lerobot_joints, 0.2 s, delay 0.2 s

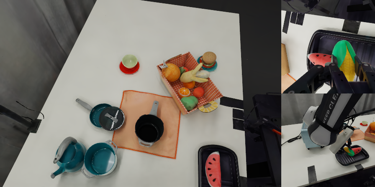R joints 60 29 -27 -122 -12 115 38, 392 150 103, -25 -61 -75, -13 79 -60, 32. Camera 703 135 775, 3 -46 -89, -100 -6 0
{"j1.pos": 59.5, "j2.pos": 29.5, "j3.pos": -27.0, "j4.pos": -122.2, "j5.pos": -11.5, "j6.pos": 114.6, "j7.pos": 37.5, "grip.pos": 36}

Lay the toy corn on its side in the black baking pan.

{"j1.pos": 59.3, "j2.pos": 30.1, "j3.pos": -26.8, "j4.pos": -121.8, "j5.pos": -11.1, "j6.pos": 114.6, "j7.pos": 37.1, "grip.pos": 0}
